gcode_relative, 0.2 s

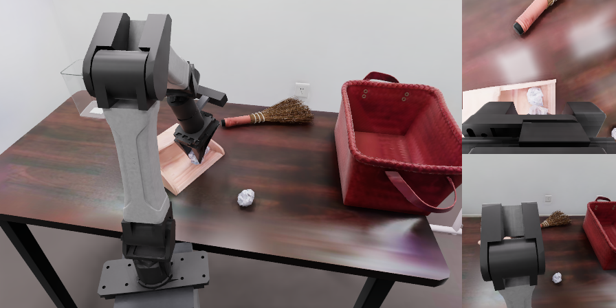R 322 -85 24, 28 -26 -92, -67 -75 0, 28. Camera -345 -101 550, 78 -10 -62, -12 -99 0

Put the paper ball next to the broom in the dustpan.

G91 G1 X0.0 Y0.0 Z0.0 A0.0 B0.0 C0.0 S0.0
